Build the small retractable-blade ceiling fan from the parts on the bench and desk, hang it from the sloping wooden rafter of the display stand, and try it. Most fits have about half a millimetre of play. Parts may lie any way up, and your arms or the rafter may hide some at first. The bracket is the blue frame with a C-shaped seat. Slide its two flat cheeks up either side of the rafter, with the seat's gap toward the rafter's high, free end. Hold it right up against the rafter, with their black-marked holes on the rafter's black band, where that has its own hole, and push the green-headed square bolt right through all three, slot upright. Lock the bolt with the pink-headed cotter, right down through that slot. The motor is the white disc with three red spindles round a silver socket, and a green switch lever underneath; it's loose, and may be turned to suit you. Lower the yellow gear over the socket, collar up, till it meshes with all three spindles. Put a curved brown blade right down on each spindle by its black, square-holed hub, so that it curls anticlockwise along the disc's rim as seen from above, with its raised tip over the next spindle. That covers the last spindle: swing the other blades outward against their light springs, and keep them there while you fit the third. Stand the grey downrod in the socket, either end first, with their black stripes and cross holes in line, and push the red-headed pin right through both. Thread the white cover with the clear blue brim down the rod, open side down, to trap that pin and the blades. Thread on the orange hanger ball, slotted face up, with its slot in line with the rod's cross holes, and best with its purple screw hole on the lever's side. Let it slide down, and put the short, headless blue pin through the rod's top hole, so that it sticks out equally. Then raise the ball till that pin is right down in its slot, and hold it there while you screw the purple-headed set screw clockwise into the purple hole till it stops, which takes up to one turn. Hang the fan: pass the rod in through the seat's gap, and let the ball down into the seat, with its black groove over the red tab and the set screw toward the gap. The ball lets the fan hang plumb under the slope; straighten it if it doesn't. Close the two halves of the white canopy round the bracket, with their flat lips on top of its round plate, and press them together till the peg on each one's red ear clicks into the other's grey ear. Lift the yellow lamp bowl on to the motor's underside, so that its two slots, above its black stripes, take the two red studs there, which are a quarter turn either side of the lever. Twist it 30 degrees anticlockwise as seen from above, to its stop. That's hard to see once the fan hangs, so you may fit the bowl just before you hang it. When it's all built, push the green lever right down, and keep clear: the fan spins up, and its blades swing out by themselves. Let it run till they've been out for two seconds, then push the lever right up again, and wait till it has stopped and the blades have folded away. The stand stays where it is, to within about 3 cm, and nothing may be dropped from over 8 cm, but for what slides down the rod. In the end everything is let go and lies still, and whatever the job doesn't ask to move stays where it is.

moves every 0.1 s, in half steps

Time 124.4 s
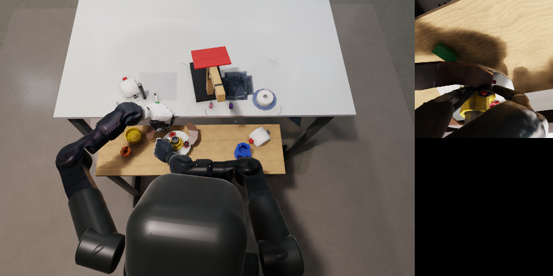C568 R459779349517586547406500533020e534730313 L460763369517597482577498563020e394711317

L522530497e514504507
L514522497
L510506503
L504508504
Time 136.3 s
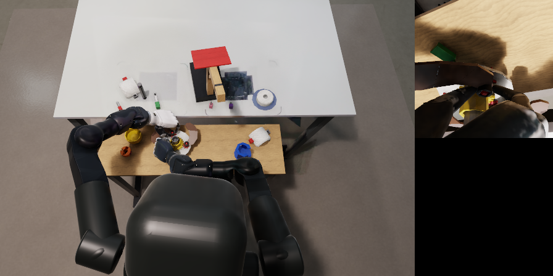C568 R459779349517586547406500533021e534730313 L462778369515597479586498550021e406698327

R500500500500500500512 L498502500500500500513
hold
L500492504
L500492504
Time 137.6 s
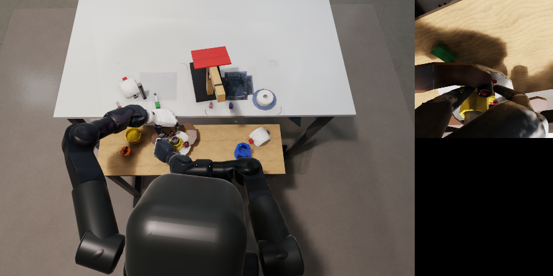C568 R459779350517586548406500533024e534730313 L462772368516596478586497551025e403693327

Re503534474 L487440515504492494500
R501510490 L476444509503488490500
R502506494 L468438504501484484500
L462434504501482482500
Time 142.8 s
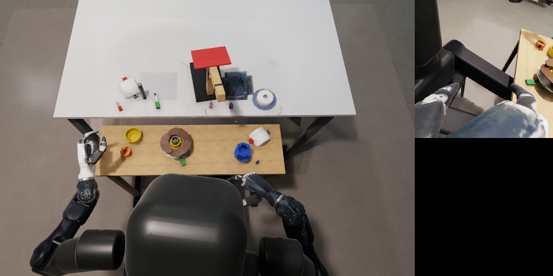C568 R522747300419557489474481595068e585749229 L400735350562479576421484559025e376738245

R567520549494526502500
R569522554496526502500
R567522555498526502500
R563522557498526500500 Le527524489
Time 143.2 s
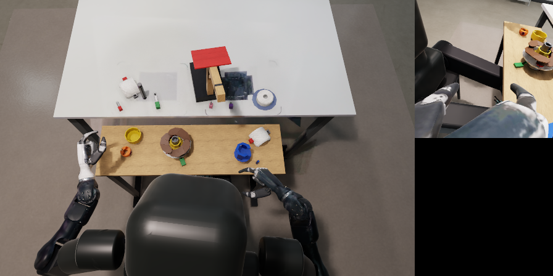C568 R533752309415553498489487599068e585749229 L400736350561479576421484559025e378740243

R559520553498524500500 Le533528488
R544512540500516500500
R538510536502514498500 L500504498
R536510536502514498500
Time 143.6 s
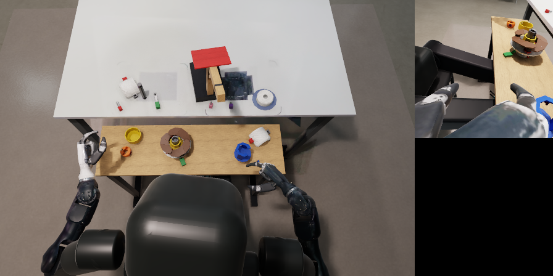C568 R539755316414551503498491600068e585749231 L400736350561478576421485559025e381743242

R534510534502516498500e483512511 Le524518493
R532508530504514498500e480514509 Le528522493
R525506523504510498500
R523506519502508496500
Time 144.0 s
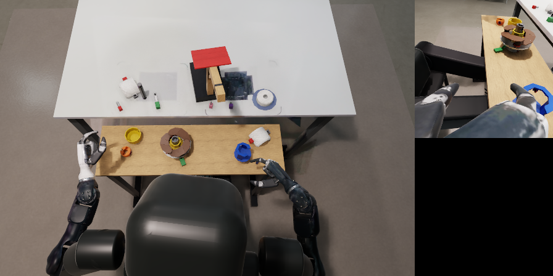C568 R542757320414550509505492600068e583751233 L400736350561479576421485559025e384745241

R521504517504508496500
R523504517504508496500
R523504517502508496500 Le522516497
R525504519504510496500 Le524518497
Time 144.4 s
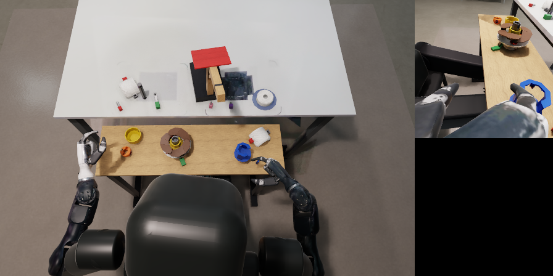C568 R543758322414549510508493599068e582751234 L400736350561479576421484559025e385746241

R521502515504508496500
R517500509504506496500
R516498507504504494500e490506501
R516498505504504494500
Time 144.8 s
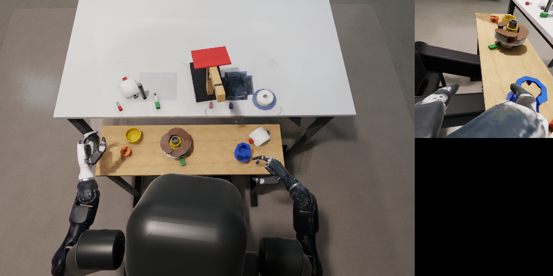C568 R544758323414550511509494599068e581752235 L400736350561479576421485559025e387747241

R514498505506504496500
R512498503504504496500
R510500501
R506500502
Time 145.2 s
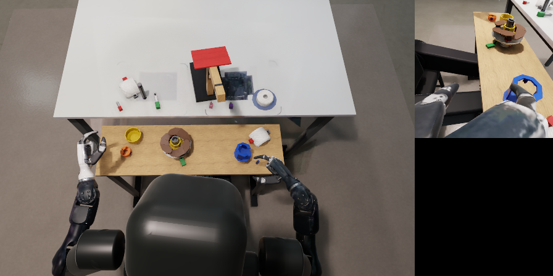C568 R546758324415551513511492599068e581752235 L400736350561479576421485559025e387748240

R504500500
hold
hold
hold
R511514523498508502500
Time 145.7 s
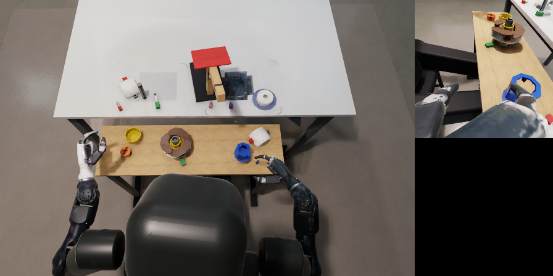C568 R546759325415551514512492599068e580753235 L400736350561479576421485559025e387748240

R523528547494518502500
R527534565494524504500
R512516545498516504500 Le514510499
R496518546496516504500 Le516512499
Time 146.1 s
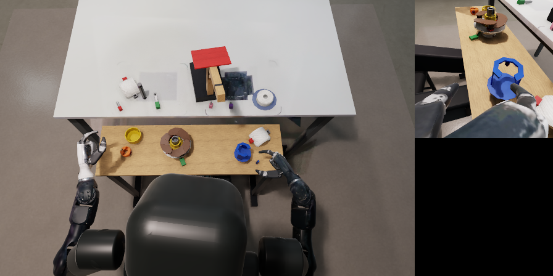C568 R551765333417551523524496597068e577755240 L400736350561479576421484559025e388748240

R489528551496518504500
R483528553496518506500e440526541
R482520543496514504500e442524535
R474512533498508506500
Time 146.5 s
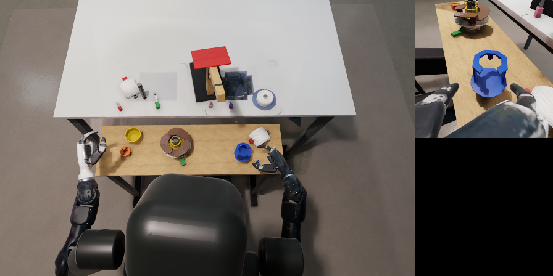C568 R549770341420551530535499594068e569758245 L400736350561479576421485559025e389749240

R469510524500504506500
R477510519 Le516510499
R481510515500504502500e459512516 Le518512499
R485506515e455512516
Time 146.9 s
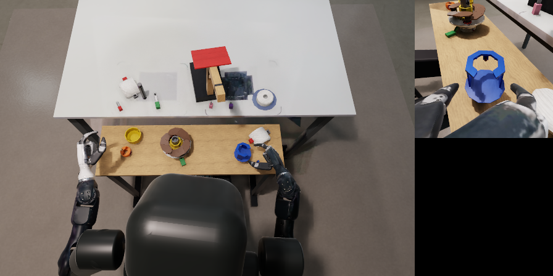C568 R547773344421552532537500593068e563760247 L400736350561479576421485559025e391750240

R477502513
R479502511
R485504511500502502500
R489504511e463506514
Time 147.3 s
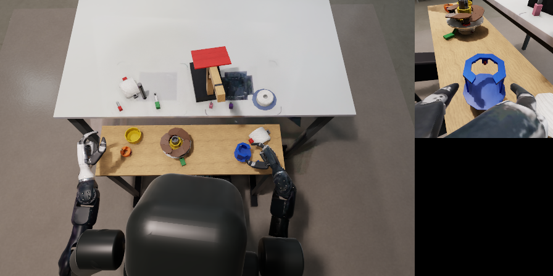C568 R544774345420551532538500593068e558761249 L400736350561479576421485559025e391750240

R490500509e469506512
R488496507 Le510506499
R492496504 Le510506501
R496498504
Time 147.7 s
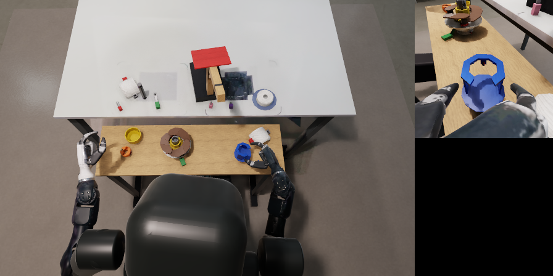C568 R543775346420550533539500592068e555762250 L400736350561479576421485559025e392751240

R498496504
R498496502
hold
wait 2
R490506503
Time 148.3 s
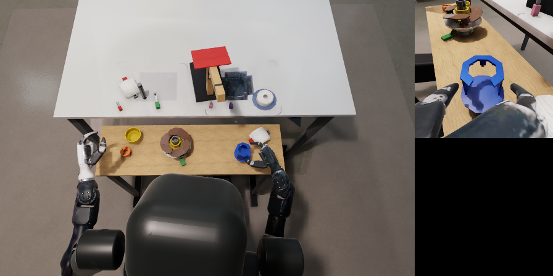C568 R543774346420550533538500592068e555762250 L400736350561479576421485559025e393751240

R482510505
R484508505
R488506505e466504508
R490506507e460504510
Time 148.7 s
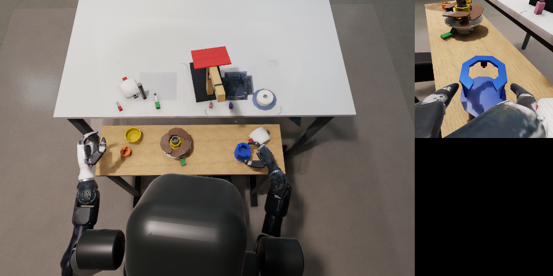C568 R541776347421551533538500592068e552762251 L400736350561479576421485559025e393751240

R482504507
R480504505
R486506505
R488508507e472500509
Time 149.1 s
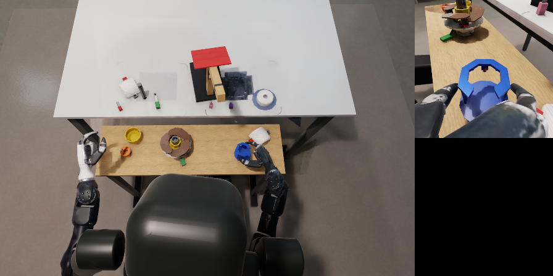C568 R538777348420550533538500592068e548763252 L400736350561479576421485559025e393751240

R494504506e474500507
R494500504
hold
hold
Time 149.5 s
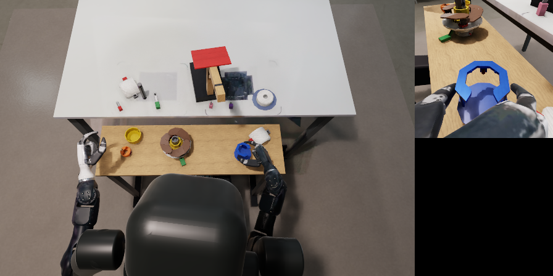C568 R537777349420550533538500592068e545763253 L400736350561479576421485559025e393751240

hold
R502500500500502500460
R502500500500502500460
R500500500500502500460
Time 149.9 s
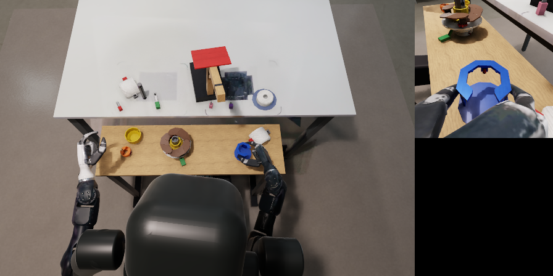C568 R537778349420550533538500592057e545763253 L400736350561479576421485559025e393751240

R500500500500500500460
R500500498500500500460
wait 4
R500478500
R500458500
